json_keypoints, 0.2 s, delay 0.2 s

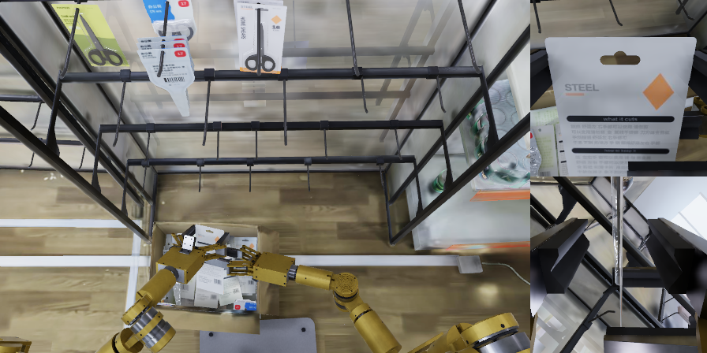R 324 95 599, 30 93 -22, -61 36 70, 44. L 384 100 633, 61 -35 -71, -31 -93 20, 87. Camera 68 -50 1909, 35 -1 -94, -5 -100 -1
{"right": {"points": [288.1, -16.1, 625.6, 343.1, 83.7, 576.4, 304.4, 106.9, 621.2]}, "left": {"points": [310.6, 142.5, 717.8, 367.4, 50.2, 643.3, 400.6, 150.0, 622.2]}}

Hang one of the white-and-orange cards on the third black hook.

{"right": {"points": [288.1, -16.1, 625.6, 343.6, 83.5, 576.1, 304.0, 107.1, 621.7]}, "left": {"points": [332.4, 167.3, 731.5, 394.2, 81.4, 657.9, 423.4, 169.1, 640.2]}}
